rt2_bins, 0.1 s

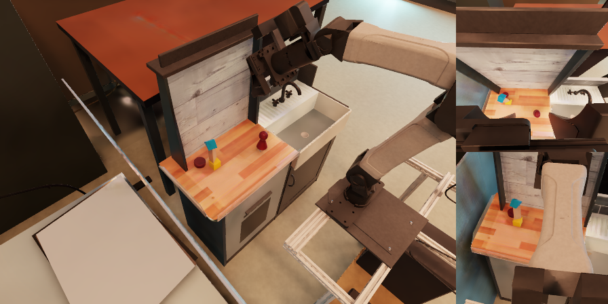R 340 40 274, 73 4 -68, 5 -100 -1, 74. Camera -52 532 735, 48 -43 -76, -67 -74 0

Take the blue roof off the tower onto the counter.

0 130 148 121 128 124 121 0
